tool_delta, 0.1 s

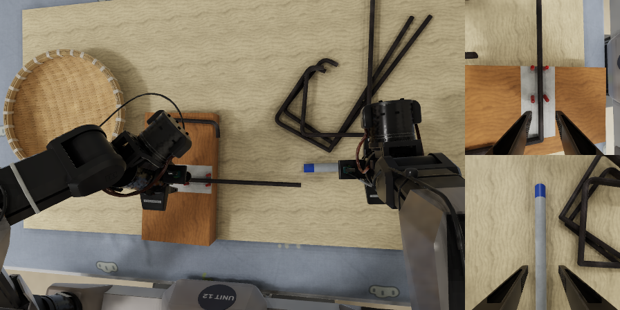R 107 675 -24, -1 100 1, -4 -1 100, 38. L -260 632 -55, 1 98 -18, -4 -18 -98, 29. Camera 736, -22 98 -1, 98 22 0

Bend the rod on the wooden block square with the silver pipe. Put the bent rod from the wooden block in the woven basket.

R499498521502500500501 L497497519499499499499
